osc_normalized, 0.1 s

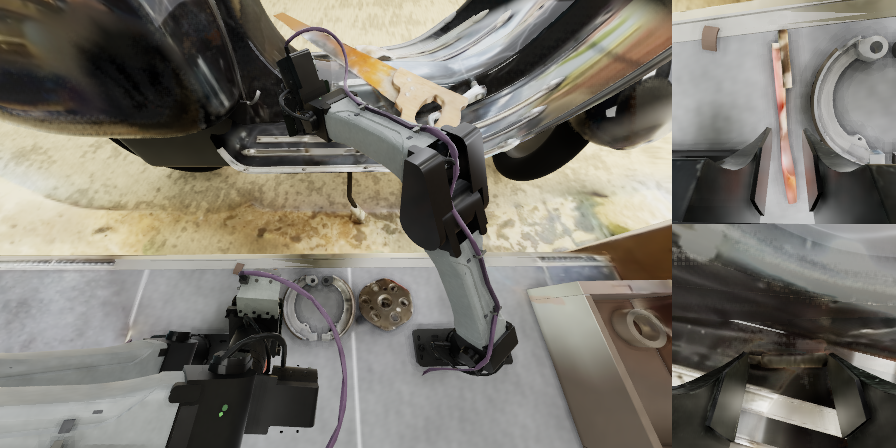R 558 52 116, 82 17 -54, 24 -97 7, 71. L 68 129 71, 67 5 -74, -8 -99 -13, 28. Camera 53 -4 549, 41 -2 -91, -2 -100 2

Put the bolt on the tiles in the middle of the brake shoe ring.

[-0.006, -0.001, 0.000, -0.006, 0.002, 0.003, 0.31, 0.020, 0.014, 0.025, -0.004, 0.001, -0.030, 0.36]
